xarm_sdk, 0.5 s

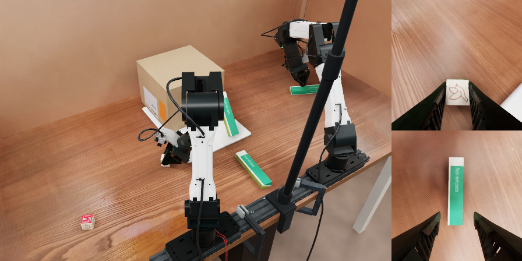R 397 -476 66, -18 -39 -90, -92 39 2, 60. L 319 199 23, 40 55 -73, 80 -60 -2, 31. Camera -428 527 844, 65 -39 -65, -52 -86 -1
right.set_servo_cartesian([397.3, -475.6, 66.4, 178.9, -25.2, -112.7])
right.set_gripper_position(534)
left.set_servo_cartesian([319.1, 198.6, 23.0, -178.7, -42.9, 52.2])
left.set_gripper_position(273)

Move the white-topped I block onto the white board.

right.set_servo_cartesian([397.1, -475.6, 66.5, 179.0, -25.2, -112.7])
right.set_gripper_position(532)
left.set_servo_cartesian([320.2, 200.4, 23.9, -178.0, -43.9, 51.6])
left.set_gripper_position(3)
